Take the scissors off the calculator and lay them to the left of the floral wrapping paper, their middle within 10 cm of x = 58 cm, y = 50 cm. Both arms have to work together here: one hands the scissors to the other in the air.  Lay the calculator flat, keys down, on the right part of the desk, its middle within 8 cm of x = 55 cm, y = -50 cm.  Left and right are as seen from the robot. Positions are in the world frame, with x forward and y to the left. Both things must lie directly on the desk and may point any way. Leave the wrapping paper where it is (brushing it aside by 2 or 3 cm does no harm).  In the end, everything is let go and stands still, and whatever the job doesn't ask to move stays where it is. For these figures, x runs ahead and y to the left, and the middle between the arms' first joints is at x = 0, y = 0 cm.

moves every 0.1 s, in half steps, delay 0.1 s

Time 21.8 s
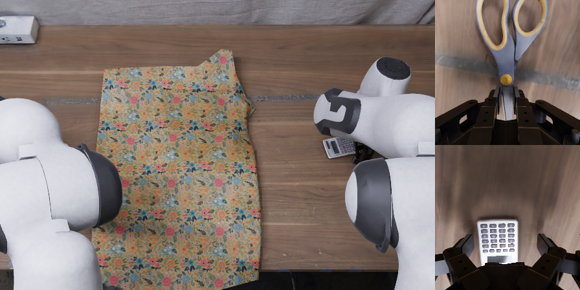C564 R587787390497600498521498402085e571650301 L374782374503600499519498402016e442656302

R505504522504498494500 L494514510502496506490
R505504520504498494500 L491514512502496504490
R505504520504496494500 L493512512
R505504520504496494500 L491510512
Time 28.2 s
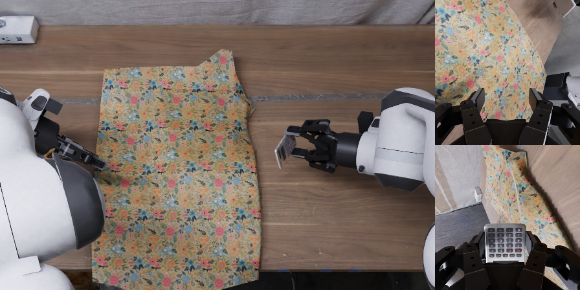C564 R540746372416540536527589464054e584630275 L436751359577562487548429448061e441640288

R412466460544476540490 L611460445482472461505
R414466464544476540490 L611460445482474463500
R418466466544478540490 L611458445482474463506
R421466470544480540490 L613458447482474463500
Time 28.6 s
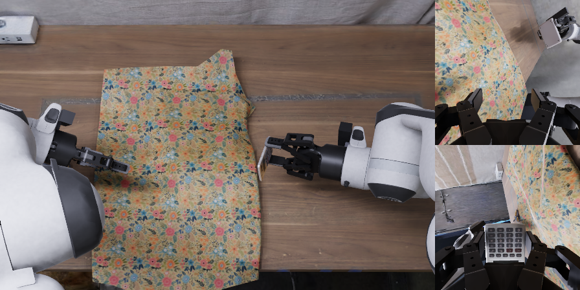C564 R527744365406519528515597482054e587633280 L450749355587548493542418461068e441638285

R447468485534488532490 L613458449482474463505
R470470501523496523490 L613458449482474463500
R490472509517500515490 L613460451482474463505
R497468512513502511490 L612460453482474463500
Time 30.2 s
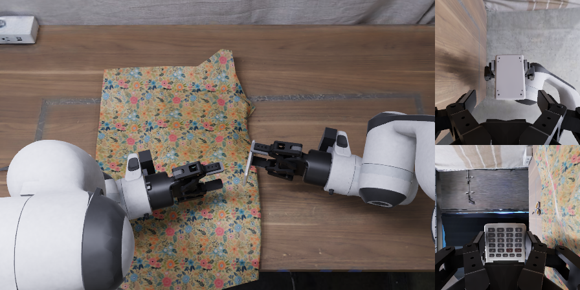C564 R519741362403500523500600499054e591638285 L505742350596500528500400500083e451634280

L548492500
L542494498
L540494498
L534496498
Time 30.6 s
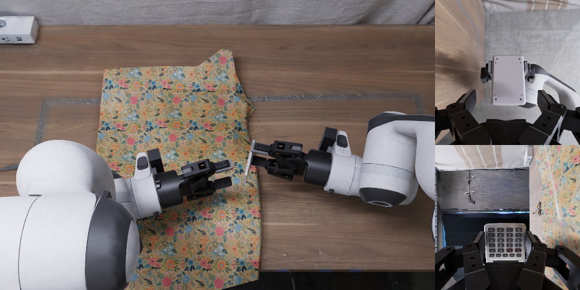C564 R519740362403500523500600500054e591638285 L510741351596499529499400500083e452634280

L532496498
L528498497
L528498497
L528498497
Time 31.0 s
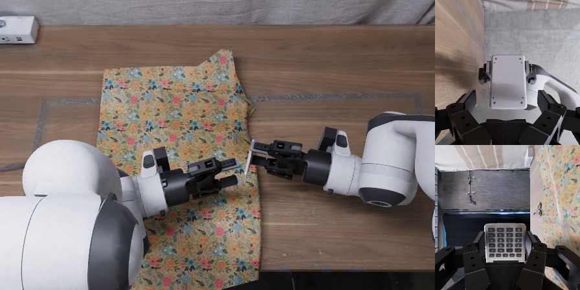C564 R519740362403499523499600500054e591638285 L513741352596499529499400500083e453634279

L530500497
L526500495
L520500495
L516500493
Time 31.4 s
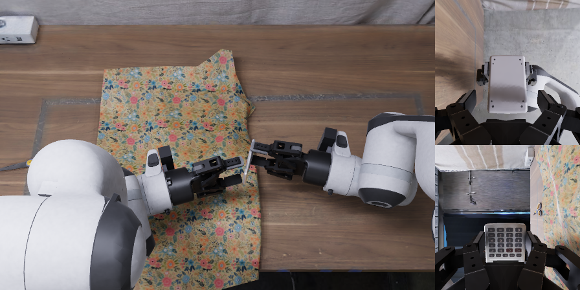C564 R519740362403499523499600500054e591638286 L515740352596499529499400500083e454634280

L512500493
L512500493
L512500493
L512498493
L510498493
L508498494
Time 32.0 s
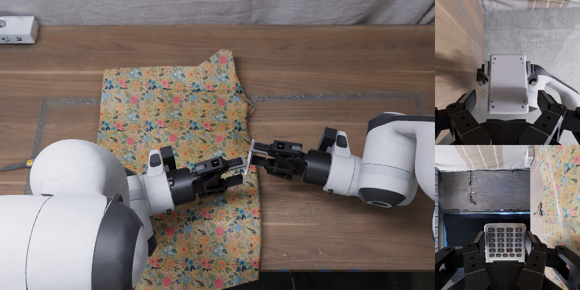C564 R519740362403499523499600500054e591638286 L516741352596499528499400500083e455634280

L504498496
L502498496
L502498496
L502498496
L502498496
L502498496
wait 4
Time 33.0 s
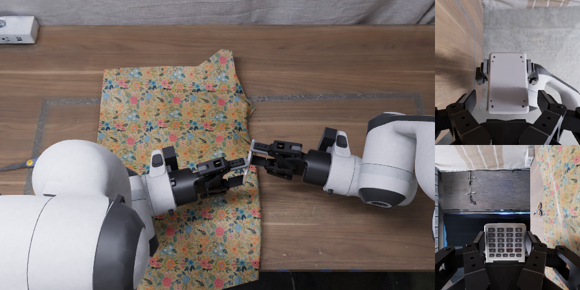C564 R519740362403499523499600500054e591638286 L517741352596499528499400500083e455634280

hold
hold
L498500498500498500460
L498500498500498500460
L498498498500500500460
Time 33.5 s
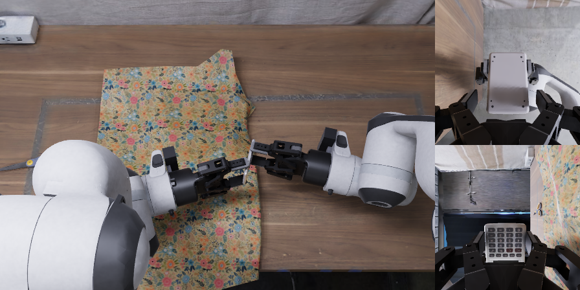C564 R519740362403499523499600500054e591638286 L517741352596499528499400501074e455634280

L498498498502500500460
L498498498502500500460
L498500498502500502460
L498500498502500502460
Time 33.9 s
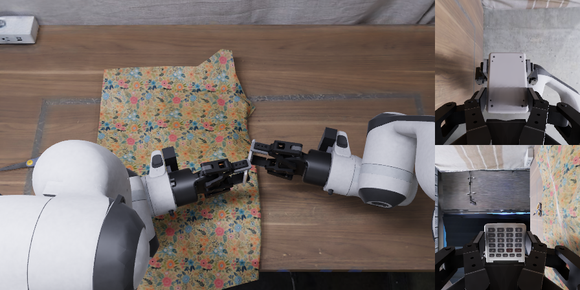C564 R519740362403499524499600500053e591638286 L517740352596499528499400501054e455634280

L498500498502500502460
hold
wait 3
R500498498500500500522
R500498498500500500522
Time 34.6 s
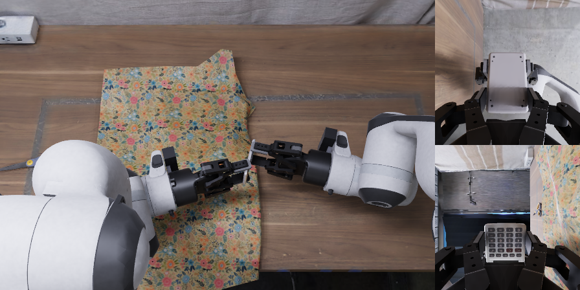C564 R519740362403499524499600500053e591638286 L517740352596499529499400501054e455634280

R500498498500500500522
R500500500498500498515
R502502500498500498506 L500494498
R502504500 L502494498
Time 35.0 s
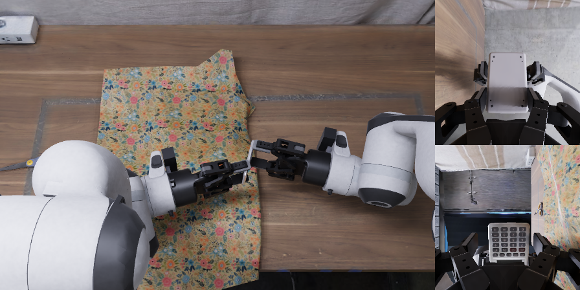C564 R519740362403499523499600500075e591638286 L516741352596500529500400500054e455634279

R502504500 L502494498
R502504500 L502496498
R502504500
R502504500
R502504500
R502504500
R530504493
R557504487
R583498480
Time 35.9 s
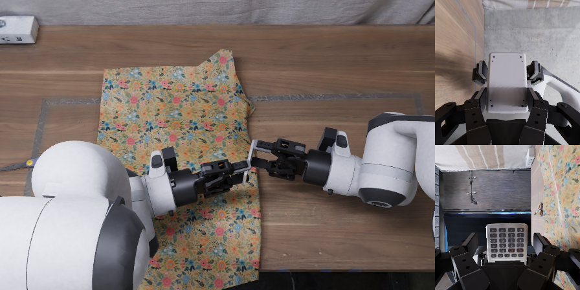C564 R520740362403499523499600500075e591638285 L517741351596500529500400500054e455634279

R597490475
R597472475 L516500503502502502490
R591458476 L532502506504504506490
R575438482 L548506508507506510490
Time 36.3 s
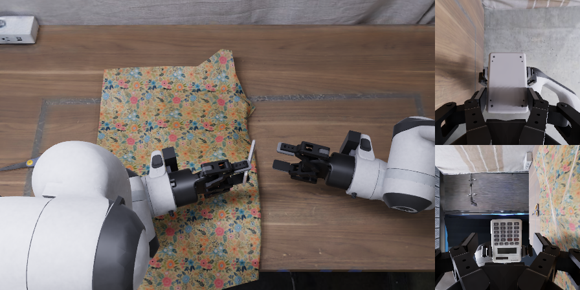C564 R531740361403499525499600499075e594637283 L517741351596500529500400500054e455634279

R563422485 L559510515511506517490
R553416487 L563510521511506519490
R541410490 L565510523513506521490
R534406492 L565510525515506521490
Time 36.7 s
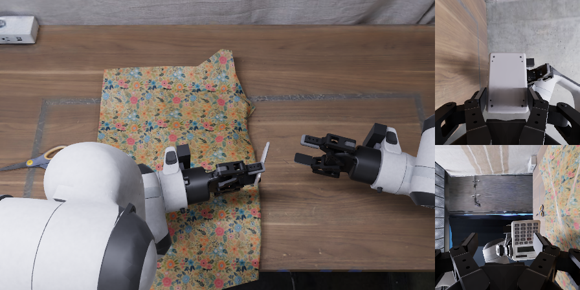C564 R543729361403498525498600500075e594633276 L525742351597506524507400495054e458633278

R528404493 L565512525515506521490
R528402495 L567512527515504521490
R528402495 L567514527515504521490
R530402499 L567514527515504521490
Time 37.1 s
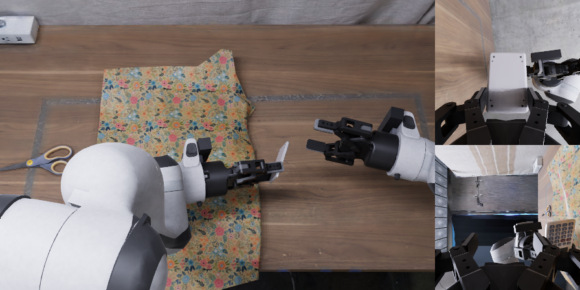C564 R547716362403499524499600500075e589628268 L534743353597514520517402488054e461633276

R530400501 L567514527515506523490
R532400504 L567514527517506523490
R532400506 L567516527517506523490
R532400506 L567516527517506521490
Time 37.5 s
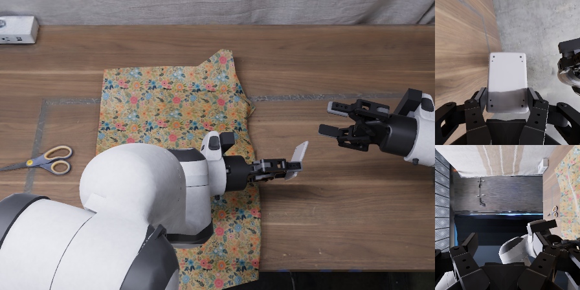C564 R551701363403499524499600500075e584624261 L543744354595524518527406480054e465633275

R532400508 L569520527515506521490
R530400507 L569522529515506521490
R530400507 L569526529515506523490
R530400509 L571528531515508523490
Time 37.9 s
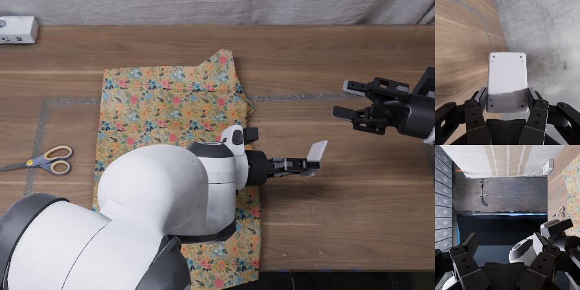C564 R555687364403500524500600500075e581622256 L552744355593532517536411472054e468633274

R532398510 L571530531515508523490
R532398510 L571530531515510523490
R531396512 L571532531515510525490
R531398512 L569532531515510525490
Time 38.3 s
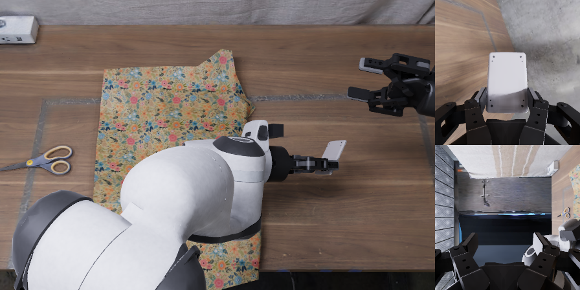C564 R559673366403501524500600499075e578621252 L561745357590541516544417465054e473635274

R531398512 L578532534517512527490
R531398512 L590532534519512529490
R524426509 L598534537518512533490
R516454505 L606534539518510533490
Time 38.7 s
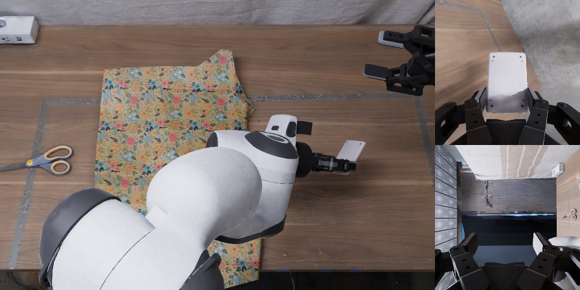C564 R562659368403501524501600500075e577621250 L571747359585551515552428454054e479638275

R510478500 L608536541518510533490
R506490498 L606538543518510533490
R506494498 L604542547520508533490
R506494498 L604544549521508531490
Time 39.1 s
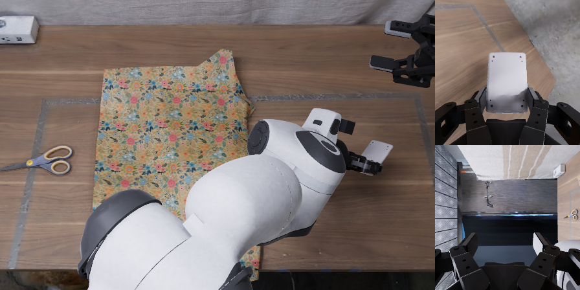C564 R563656368403501524501600499075e577621250 L585749360576563515559442443054e488644275

R506494498 L602546549522508531490
R506494498 L602548551522508531490
R506494498 L600554551522506531490
R506494500 L600556551524506531490
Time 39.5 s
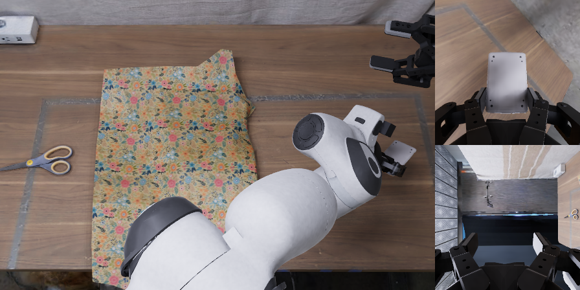C564 R563656368403501524501600499075e577621250 L599753362566573516562458434054e498652275

R506496502 L598564549524506531490
R504496502 L596570547524508531490
R502498504 L588580542524508531490
R502498504 L582590538524510531490
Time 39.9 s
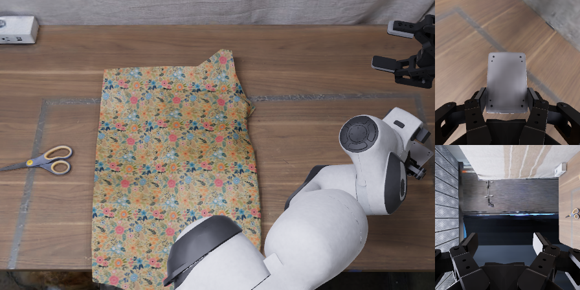C564 R564655368403500524500600499075e577621250 L611760365554581522564476427054e509665272

R502498504 L566598535523510529490
R502498504 L553600531519508525490
R502498504 L537582528515506519490
R502498504 L529572525511504515490
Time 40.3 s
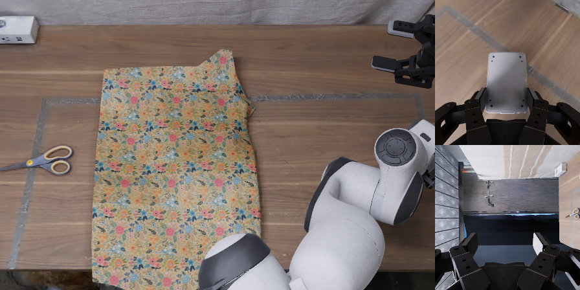C564 R564655368403500524500600499075e577621250 L618771367544586527562492422054e517680271

L523560523507502510490
L519548521506502506490
L515544519504500504490
L511540517
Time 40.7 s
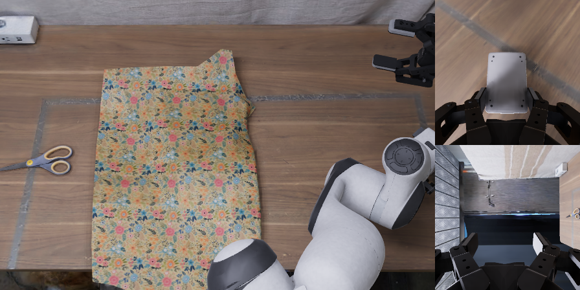C564 R564655368403500523499600499075e578621250 L621778368541587529561498421054e519689272

L507534516
L505532516
L503532516
L503530516
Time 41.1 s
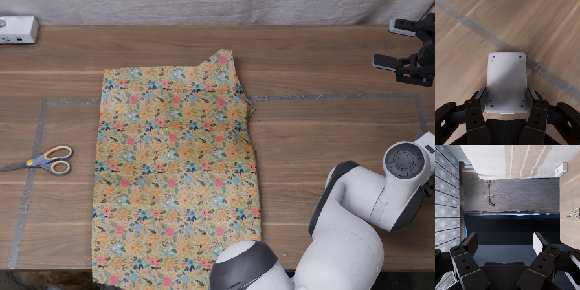C564 R564655368403500523499600499075e578621251 L622782368540587529561499421054e519692272

L503530516
L503528516
L503526516
L503522516
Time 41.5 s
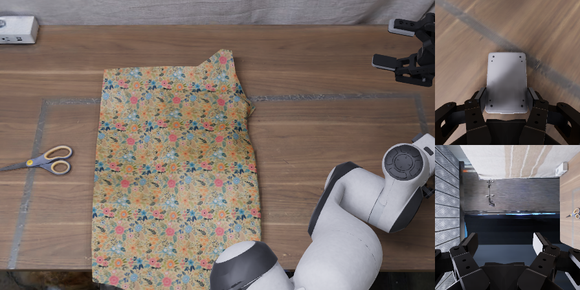C564 R564655368403500523499600499075e578621251 L622784368540587529561499421054e519694272

L503518516
L503516516
L501514514
L501514514
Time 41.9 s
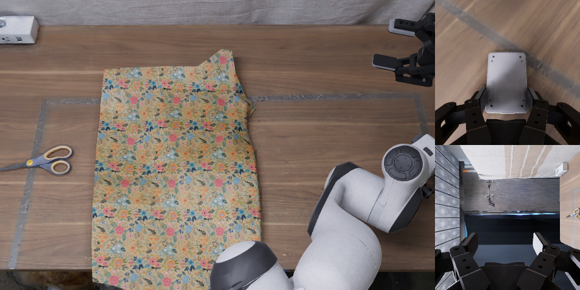C564 R564655368403500523499600499075e578621251 L622784368540587530561499421054e519695273

L501516514
L501516514
L501516514
L501514514
L501514514
L503512512
L504508510
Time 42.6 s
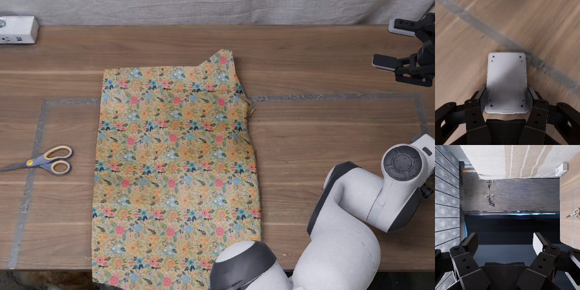C564 R564655368403500523499600499075e578621251 L621785369540587530561499421054e519696273

L506506508
L506504506
L506504506
L506506506
L506506506
L506506506
L504506506
L504504508
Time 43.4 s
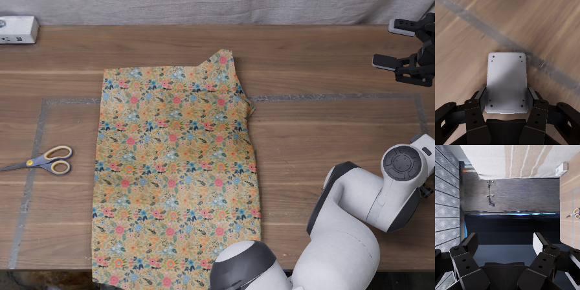C564 R564655368403500523499600499075e578621251 L621786369540587530561500421054e519696273

L504504506
L504504506
L504504504
L504504504
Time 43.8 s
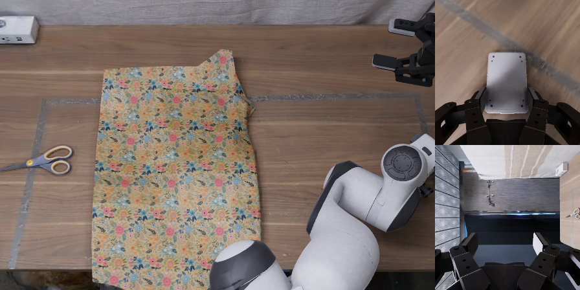C564 R564655368403500523499600499075e578621251 L622786369540587530561500421054e519697274

L502504504
L502502504
L502502504
L502502504
L502502504
L502502504
L502502504
L502502502
hold
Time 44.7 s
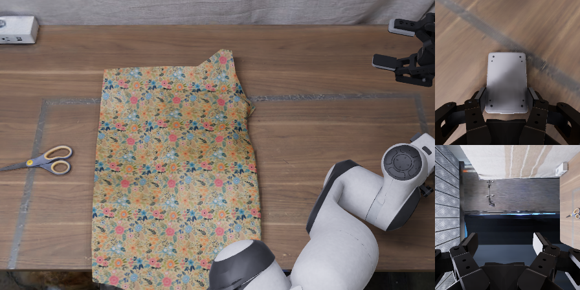C564 R564655368403500523499600499075e578621251 L622786370539587530561500421054e519697274

hold
hold
hold
hold
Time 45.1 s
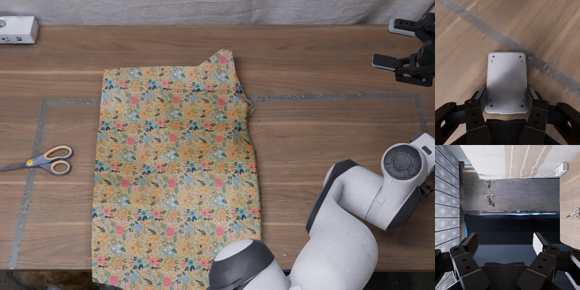C564 R564655368403500523499600499075e578621251 L622786370539587530562500421054e519698274

L502500498500500500521
L502500498500500500521
L500500498500500500521
L500502500500500500514
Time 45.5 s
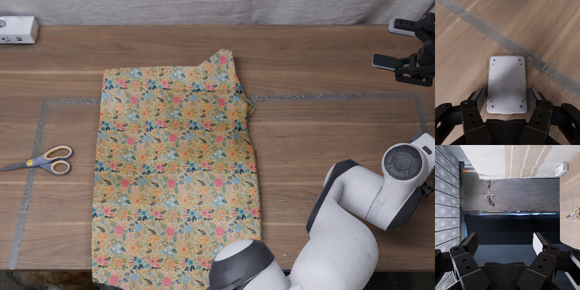C564 R564655368403500523499600499075e578621251 L622786370539587530562500421065e519698274

L500502500500500500505
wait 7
L494480494
L489460489
L481430483
